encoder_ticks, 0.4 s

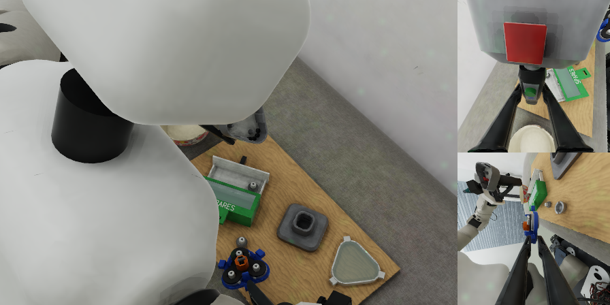R joints 6 -36 25 -9 93 15 40, 141 -76 97, 21 92 -33, 0 -34 -94, 7. L joints -50 52 -71 11 -28 -23 -7, 281 148 113, 38 -69 -62, -93 -29 -24, 31. Camera -46 -261 819, 34 44 -83, 79 -61 0
2112,1636,2334,1950,3105,2220,2506,7,1480,2645,1236,2178,1731,1789,1969,31

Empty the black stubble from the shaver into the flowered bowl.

2112,1636,2334,1950,3105,2220,2506,0,1475,2691,1233,2176,1742,1760,1956,0
